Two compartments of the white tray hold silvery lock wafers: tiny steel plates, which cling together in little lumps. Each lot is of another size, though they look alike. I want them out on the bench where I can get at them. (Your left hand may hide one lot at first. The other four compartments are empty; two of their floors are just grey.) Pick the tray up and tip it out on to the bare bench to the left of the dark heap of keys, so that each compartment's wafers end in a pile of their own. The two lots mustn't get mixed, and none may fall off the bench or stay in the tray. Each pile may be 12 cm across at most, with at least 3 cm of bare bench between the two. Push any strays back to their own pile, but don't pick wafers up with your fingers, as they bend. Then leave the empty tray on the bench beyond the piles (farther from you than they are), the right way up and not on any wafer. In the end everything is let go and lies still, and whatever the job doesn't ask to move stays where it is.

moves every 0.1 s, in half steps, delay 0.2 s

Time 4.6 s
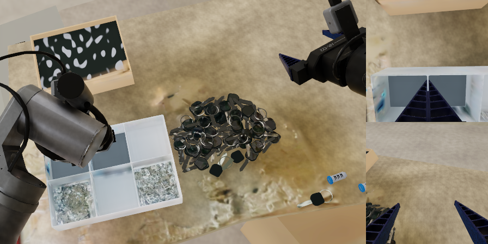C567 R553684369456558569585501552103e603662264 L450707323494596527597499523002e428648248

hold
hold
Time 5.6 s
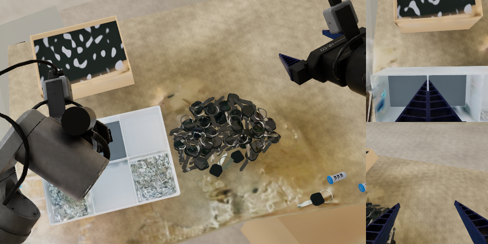C567 R553684369456558569585501552103e603662264 L448697325488585551597499525002e420650240

L492462490537496510499
L490466488537496510498
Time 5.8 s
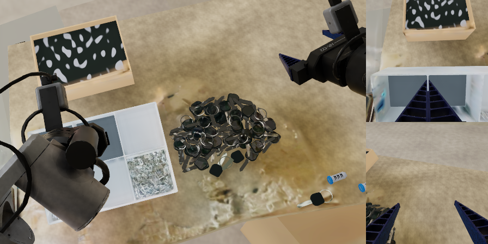C567 R553684369456558569585501552103e603662264 L446692324484577562597499526002e417651235

L491470484535496510498
L492476480534494512498
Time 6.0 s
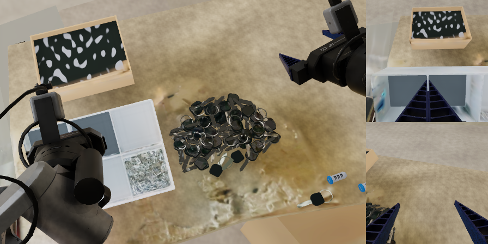C567 R553684369456558569585501552103e603662264 L444687323478564573596499529002e415653229

L495478478534496512499
L497484475534496512499
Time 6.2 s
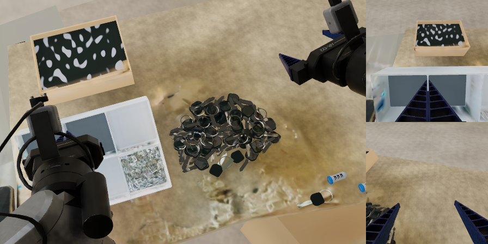C567 R553684369456558569585501552103e603662264 L443684322474556579595500531002e414655225

L496486472534494512498
L501492469532496511498
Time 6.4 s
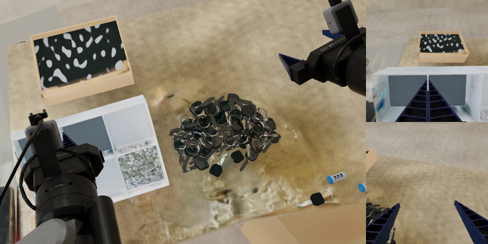C567 R553684369456558569585501552103e603662264 L442682320471543585595500533002e414658220

L505492468534498512498
L508496465532498511499e524534440
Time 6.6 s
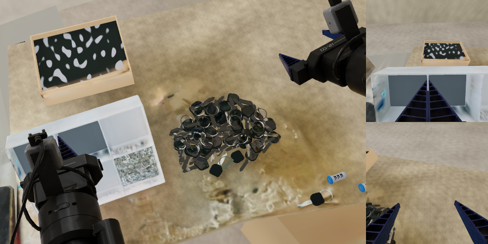C567 R553684369456558569585501552103e603662264 L441680317467531589594500535002e415660214

L508500463530496513499e529534443
L510502465528496510498
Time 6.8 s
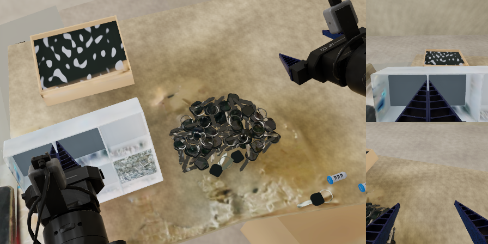C567 R553684369456558569585501552103e603662264 L442678314465517592594500535002e417663208

L511502470525500510498
L510502474520500511498
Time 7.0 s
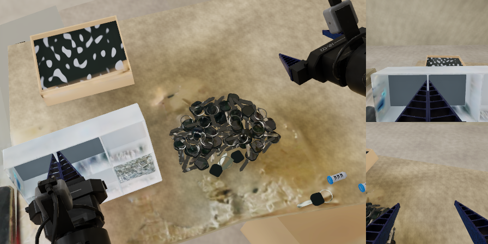C567 R553684369456558569585501552103e603662264 L443678311463505593593499537002e419666203

L509500477519500508498
L511500480515500505498
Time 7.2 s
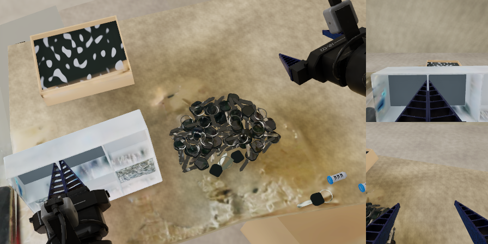C567 R553684369456558569585501552103e603662264 L444677307464495593593500536002e421667201

L509500479515498507498
L507498479515498507498
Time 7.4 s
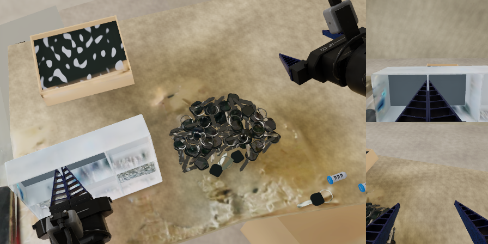C567 R553684369456558569585501552103e603662264 L445677305464489593593500536002e422668199

L507500479515500507498
L509500479515500505498
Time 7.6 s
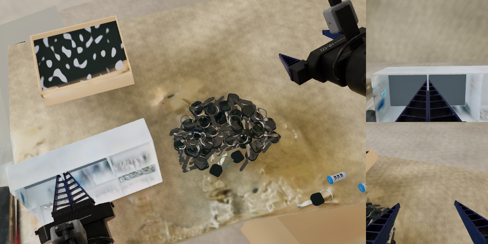C567 R553684369456558569585501552103e603662264 L445677304464485592593500536002e423669199

L509500479515500505498
L509498479515500505498
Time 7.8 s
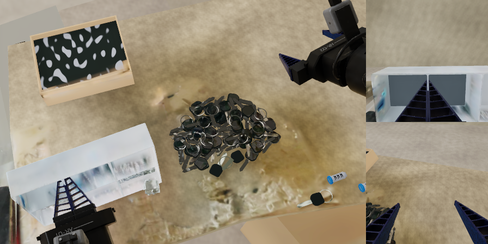C567 R553684369456558569585501552103e603662264 L446677302465478591593500536002e424669198

L509498479515498507498
L509496477515498507498
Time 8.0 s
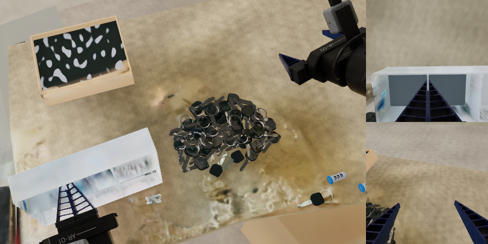C567 R553684369456558569585501552103e603662264 L447677300465473590593500536002e425670198

L509496477515500505498
L509498477515500505498
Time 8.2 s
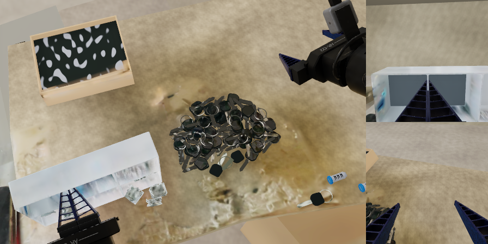C567 R553684369456558569585501552103e603662264 L448676298465468588593500537002e426671198

L511498478515500507498
L511498480515500507498
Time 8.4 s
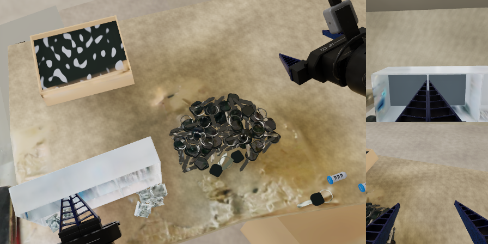C567 R553684369456558569585501552103e603662264 L448676296466462586593500536002e427672198

L511498480517500506498
L511498480517500506498
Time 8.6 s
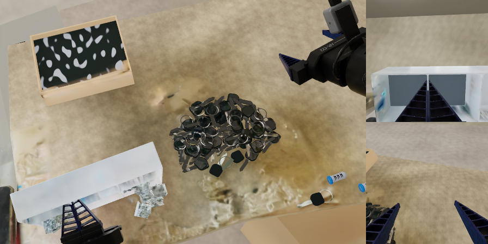C567 R553684369456558569585501552103e603662264 L449676294467457584593501536002e429673198

L511500478515500505498
L511500478515500505498e529514490
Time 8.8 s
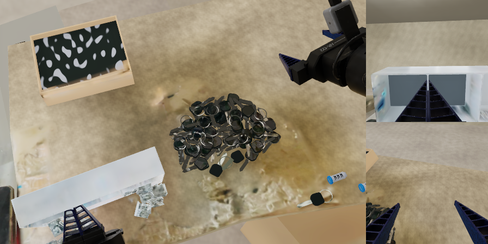C567 R553684369456558569585501552103e603662264 L450676292468452582593500537002e430674199

L511500478517500508498e534516487
L507504479515498507498
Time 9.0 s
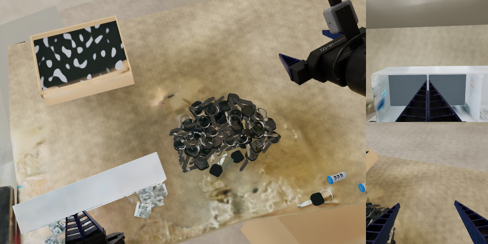C567 R553684369456558569585501552103e603662264 L452675290470445578593500536002e434675198

L507504479515498507498
L508494481513500505498
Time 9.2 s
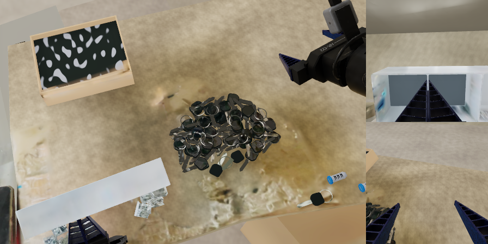C567 R553684369456558569585501552103e603662264 L452676288470442576593500537002e436676198

L510486484511500505498e518506485
L510482484512502503498e519506480
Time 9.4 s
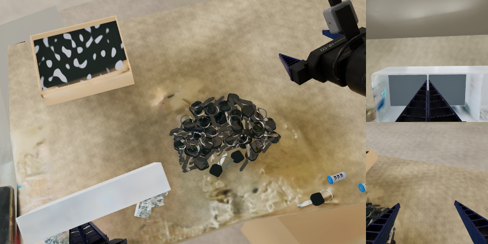C567 R553684369456558569585501552103e603662264 L453675286472437572593501537002e438677198

L503486484510500502498
L505486485509500504498
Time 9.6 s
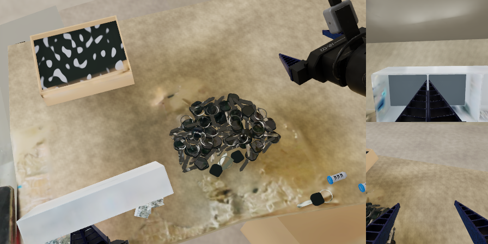C567 R553684369456558569585501552103e603662264 L453673285473434570593500536002e439677197

L508484483509500504498
L508484483509500504498e518504485
